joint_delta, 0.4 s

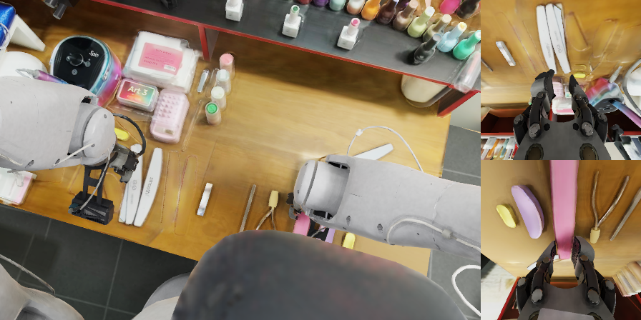R joints 36 -87 -53 -106 -82 -38 -9, 320 -55 53, 0 0 -100, -2 100 0, 30. L joints 113 70 -80 -127 110 -3 19, 278 329 125, 0 0 -100, -3 100 0, 25. Camera 169 43 931, 23 8 -97, 31 -95 0

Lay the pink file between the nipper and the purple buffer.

R456486488527496513520470 L499500500501500500501501
